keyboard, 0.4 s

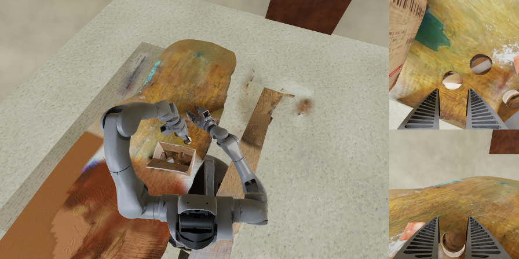R -12 1186 858, -49 36 79, 85 -1 53, 57. L -36 1200 672, 25 96 15, -25 -9 96, 57. Camera 1259, 1 86 51, 100 -1 0

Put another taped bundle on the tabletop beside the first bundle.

R> x1 L> r11 w1
